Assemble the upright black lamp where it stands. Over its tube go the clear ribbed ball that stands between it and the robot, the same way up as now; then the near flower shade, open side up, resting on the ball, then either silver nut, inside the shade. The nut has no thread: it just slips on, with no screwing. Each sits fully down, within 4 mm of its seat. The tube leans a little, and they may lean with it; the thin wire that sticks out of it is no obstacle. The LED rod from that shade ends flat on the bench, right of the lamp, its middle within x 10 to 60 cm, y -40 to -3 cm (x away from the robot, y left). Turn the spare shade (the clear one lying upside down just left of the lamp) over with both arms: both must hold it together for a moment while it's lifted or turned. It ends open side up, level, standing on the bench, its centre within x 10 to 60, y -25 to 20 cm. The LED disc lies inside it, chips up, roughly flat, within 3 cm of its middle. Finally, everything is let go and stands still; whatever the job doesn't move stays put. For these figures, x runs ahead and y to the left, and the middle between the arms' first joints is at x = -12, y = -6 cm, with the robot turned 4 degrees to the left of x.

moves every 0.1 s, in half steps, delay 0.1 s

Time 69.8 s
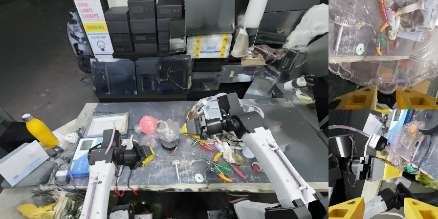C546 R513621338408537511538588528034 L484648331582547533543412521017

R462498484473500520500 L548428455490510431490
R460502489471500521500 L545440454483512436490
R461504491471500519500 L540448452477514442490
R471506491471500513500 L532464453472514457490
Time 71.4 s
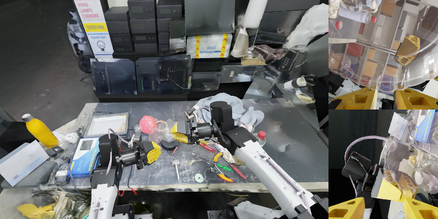C546 R503621337402519506520597512034 L491634327594511532503404526016

R496514512493502498500 L508504482501508497490
R496512512495502498500 L508506482499508498490
R496512512495502498500 L508506482499508498490
R496512512495502498500 L508506482499508498490
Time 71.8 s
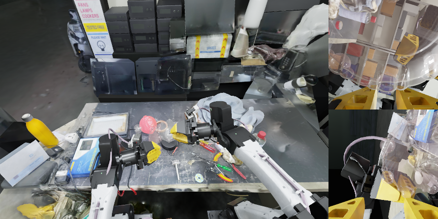C546 R503621337402519506520597512034 L491634327594511532503404526016

R496512512495502498500 L508504482501508497490
R496512512495502498500 L508504482501508497490
R496512512495502498500 L508506482499508498490
R497508510 L508506482499508498490
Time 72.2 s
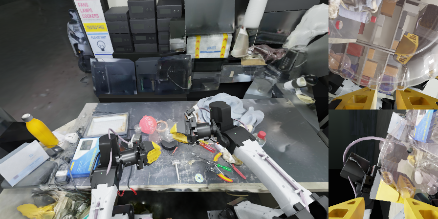C546 R502622337402520506521597511034 L491634327594511532503404526016

R498504505 L508506482499508498490
L508504482501508497490
L508504482501508497490
R499500504 L508504482501508497490
R501500504 L509506484499508498490
R501500504 L509506484499508498490
R499500504 L509506484499508498490
L508504482501508497490
R499500504 L508504482501508497490
R501500504 L508504482501508497490
R501500504 L507506483499508498490
